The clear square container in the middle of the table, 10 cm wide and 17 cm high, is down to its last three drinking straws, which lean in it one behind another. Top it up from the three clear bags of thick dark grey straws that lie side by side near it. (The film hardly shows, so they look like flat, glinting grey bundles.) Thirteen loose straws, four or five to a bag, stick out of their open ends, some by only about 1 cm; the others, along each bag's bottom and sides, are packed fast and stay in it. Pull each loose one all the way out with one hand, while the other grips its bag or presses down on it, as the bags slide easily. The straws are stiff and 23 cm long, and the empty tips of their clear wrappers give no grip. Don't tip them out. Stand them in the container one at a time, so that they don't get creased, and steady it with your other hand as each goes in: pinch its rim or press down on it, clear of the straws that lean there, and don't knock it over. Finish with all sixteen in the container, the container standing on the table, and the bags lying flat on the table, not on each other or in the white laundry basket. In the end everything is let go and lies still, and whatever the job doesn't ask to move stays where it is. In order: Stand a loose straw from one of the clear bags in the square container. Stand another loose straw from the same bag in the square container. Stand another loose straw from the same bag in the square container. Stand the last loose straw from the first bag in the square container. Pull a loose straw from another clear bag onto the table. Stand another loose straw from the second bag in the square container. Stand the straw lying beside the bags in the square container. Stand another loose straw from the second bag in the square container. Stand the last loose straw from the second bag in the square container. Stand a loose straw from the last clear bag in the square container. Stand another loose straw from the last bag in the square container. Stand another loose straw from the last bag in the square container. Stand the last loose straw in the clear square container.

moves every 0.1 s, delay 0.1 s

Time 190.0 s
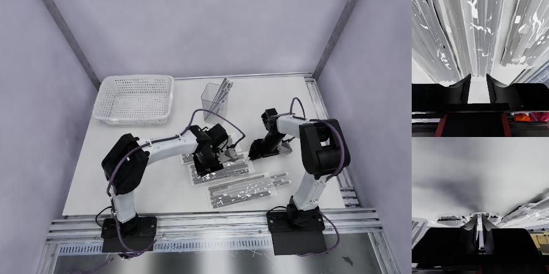C558 R535730363476597494521499402009 L486724349516599504526500403040

R558486517503500497492 L499503499
R577485521504499496492 L499503499
R584487519504497494492 L499503499
R582479515510494490492 L499503499
R578469512516492486492 L499503499
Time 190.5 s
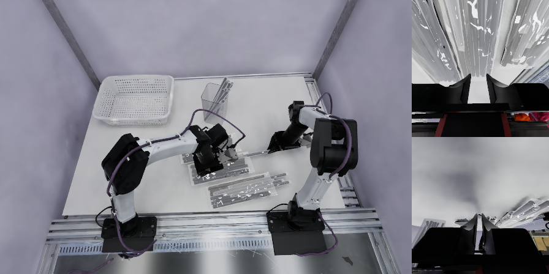C558 R561726372480598500515503401008 L486724349516599504526500403040

R566450510525489481493 L499503499
R558431513534487476493 L499503499
R541413517539484475493 L499503499
R528407518540483476493 L499503499
R512408520536482481493 L500501500
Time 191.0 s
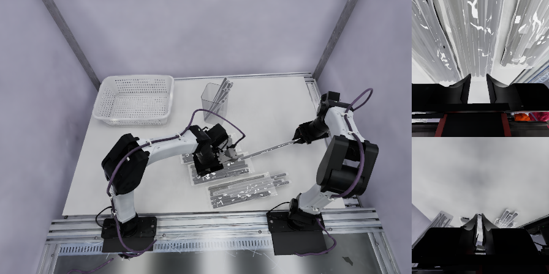C558 R578704373498595532530531410008 L486724349516599504526500403040

R501409521533481484493 L500498501
R493407521531480487493 L501490504501498499500
R485406519531478488493 L501482507503495497500
R479404518532476489492 L502457516507487492500
R474403518534475489492 L503433524512479487500
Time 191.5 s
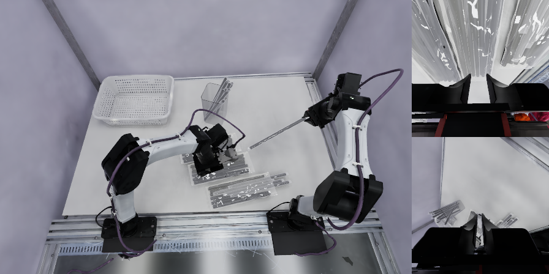C558 R577669381500575566556555438009 L486722350517598505530499405040

R471404519537473488492 L504404536518471481500
R468405520540472487492 L505383544522466476500
R466409523543470486492 L502381554524463475500
R464409526547470486492 L496390560522461476500
R463409527549469486492 L491411572520462478500
